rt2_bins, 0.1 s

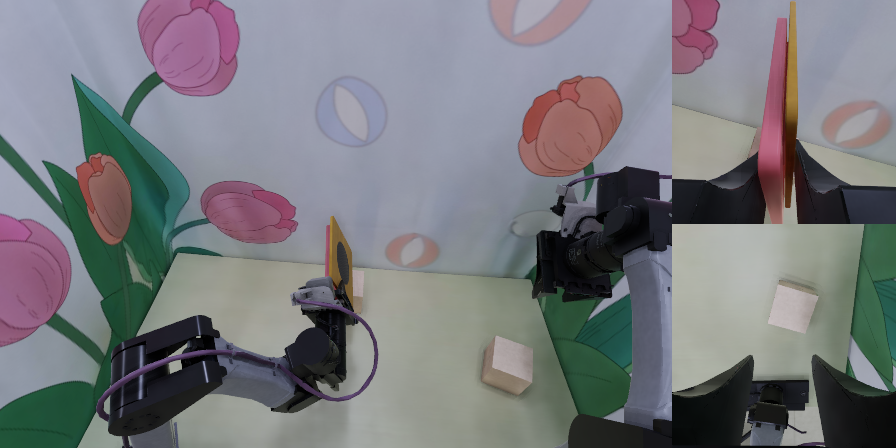R 272 -360 304, 44 0 -90, -4 -100 -1, 49. L 321 19 206, 99 7 12, 3 -95 31, 17. Camera -103 -6 815, 70 5 -71, 8 -100 1

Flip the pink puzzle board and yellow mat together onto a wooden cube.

0 128 128 128 128 128 128 109 128 127 127 142 128 129 255
